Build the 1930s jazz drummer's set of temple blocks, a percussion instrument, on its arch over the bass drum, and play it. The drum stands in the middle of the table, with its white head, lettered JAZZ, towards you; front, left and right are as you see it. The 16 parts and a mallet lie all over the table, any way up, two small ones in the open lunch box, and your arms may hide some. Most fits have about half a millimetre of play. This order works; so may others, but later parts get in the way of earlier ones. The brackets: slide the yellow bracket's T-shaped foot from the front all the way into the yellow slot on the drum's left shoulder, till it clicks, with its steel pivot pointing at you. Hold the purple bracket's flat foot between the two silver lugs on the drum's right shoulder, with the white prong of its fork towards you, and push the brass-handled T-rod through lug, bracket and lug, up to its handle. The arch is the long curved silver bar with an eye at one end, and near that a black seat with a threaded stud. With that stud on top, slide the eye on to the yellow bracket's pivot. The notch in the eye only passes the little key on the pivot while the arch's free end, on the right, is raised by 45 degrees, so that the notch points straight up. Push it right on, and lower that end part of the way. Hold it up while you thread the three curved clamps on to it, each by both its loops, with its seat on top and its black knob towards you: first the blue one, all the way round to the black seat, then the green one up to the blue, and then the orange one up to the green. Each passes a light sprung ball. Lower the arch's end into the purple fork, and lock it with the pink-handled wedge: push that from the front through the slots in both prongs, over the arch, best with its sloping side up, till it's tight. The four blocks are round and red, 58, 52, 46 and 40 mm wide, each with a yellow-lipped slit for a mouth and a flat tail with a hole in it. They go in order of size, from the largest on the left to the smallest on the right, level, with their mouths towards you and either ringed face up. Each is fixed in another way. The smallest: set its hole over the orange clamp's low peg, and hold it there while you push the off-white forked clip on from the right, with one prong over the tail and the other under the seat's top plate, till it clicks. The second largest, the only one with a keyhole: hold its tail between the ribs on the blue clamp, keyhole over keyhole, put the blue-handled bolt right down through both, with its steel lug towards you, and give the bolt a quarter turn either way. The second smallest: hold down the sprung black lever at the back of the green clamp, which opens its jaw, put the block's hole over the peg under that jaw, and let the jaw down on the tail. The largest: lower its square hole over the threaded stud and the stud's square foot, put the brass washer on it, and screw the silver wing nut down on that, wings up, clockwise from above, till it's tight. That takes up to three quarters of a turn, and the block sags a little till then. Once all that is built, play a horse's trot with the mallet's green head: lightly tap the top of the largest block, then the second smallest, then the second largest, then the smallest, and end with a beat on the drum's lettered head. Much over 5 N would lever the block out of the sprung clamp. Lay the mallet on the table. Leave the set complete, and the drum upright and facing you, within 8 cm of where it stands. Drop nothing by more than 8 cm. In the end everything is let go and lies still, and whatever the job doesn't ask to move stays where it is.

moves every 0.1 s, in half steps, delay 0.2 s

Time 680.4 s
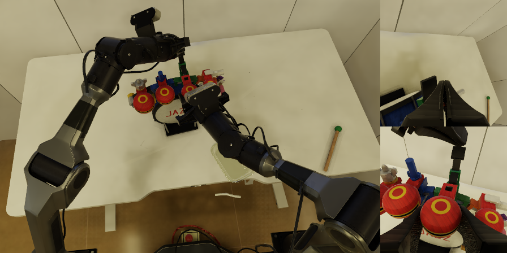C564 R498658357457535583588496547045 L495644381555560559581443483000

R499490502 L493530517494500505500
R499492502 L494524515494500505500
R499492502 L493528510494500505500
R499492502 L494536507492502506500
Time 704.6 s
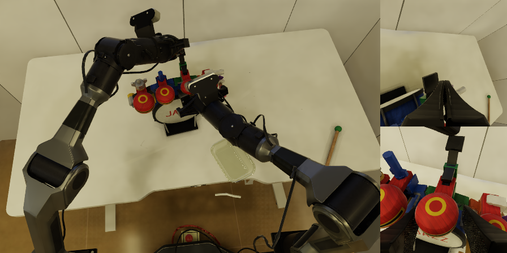C564 R498663363456543579587500549055 L495644380554561558581444483000

R493466504510498501500
R493466504510498501500
R494468505510498501500
R494468507510498501500
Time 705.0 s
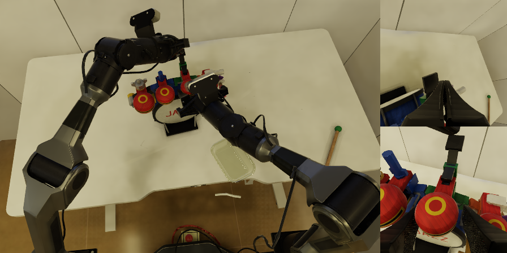C564 R498663363456544579587500549055 L495644380554561558581444483000

R494468505510498501500
R494468505510498501500
R494468505508498500500
R494468505508498500500
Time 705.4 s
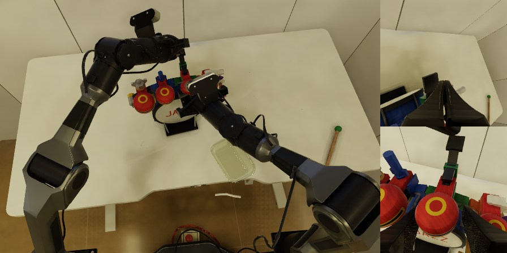C564 R498663363456543579587500549055 L495644380554561558581444483000

R494468505510498501500
R494466505510498503500
R494466505510498503500
R494468505510498501500
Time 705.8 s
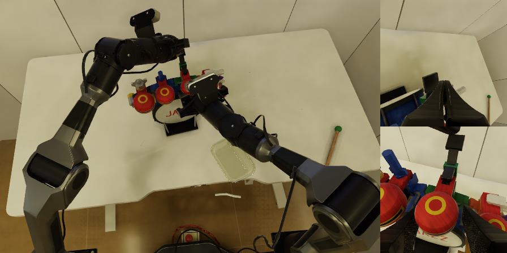C564 R498663363456543579587500549055 L495644380554561558581444483000

R494468505508498500500
R494468505508498500500
R494468505510498501500
R494466505510498503500
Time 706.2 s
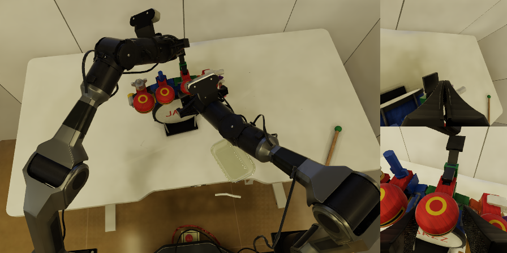C564 R498663362456544579587500549055 L495644380554561558581444483000

R494466507510498501500
R494468505510498501500
R494468505508498500500
R498464499508498502500 L495490494
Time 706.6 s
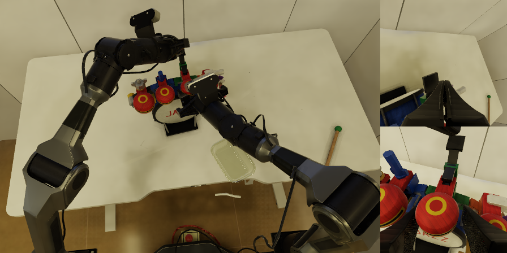C564 R498663363456543579587500549055 L495644380554561558581444483000

R500460494510498501500 L491478489
R509446477512502503500 L473462478499500502540
R517430461515504504500 L459450469501498504540
R531420465517508507490 L439456466503496511540
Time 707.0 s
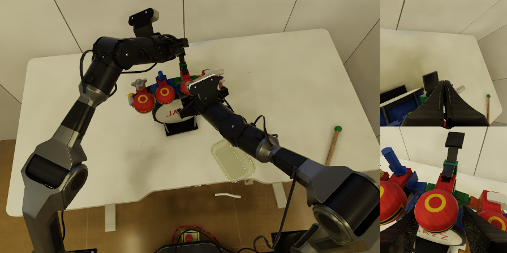C564 R499663361456544578587499549055 L494641378554561558581444483011

R540418476518510509490 L424470468504494516540
R543422487518510509495 L423486472503494518535
R556428502514506510500 L423496470503496518518
R570432516511504512500 L425498466503496518505
